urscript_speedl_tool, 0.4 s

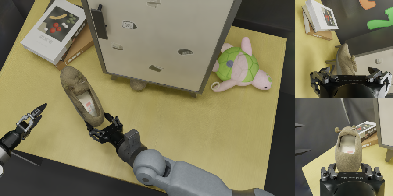R -184 1076 333, -64 41 65, 77 31 56, 67. L -338 1003 338, 51 31 80, 42 -91 9, 101. Camera 1283, 0 94 35, 100 0 0

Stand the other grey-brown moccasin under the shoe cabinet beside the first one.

speedl(in_tool([-0.062, 0.069, -0.065, -0.19, -0.09, -0.01]), a=5) # right
rq_move(189) # right
speedl(in_tool([0.000, 0.000, 0.001, 0.00, 0.00, 0.00]), a=5) # left
rq_move(0) # left
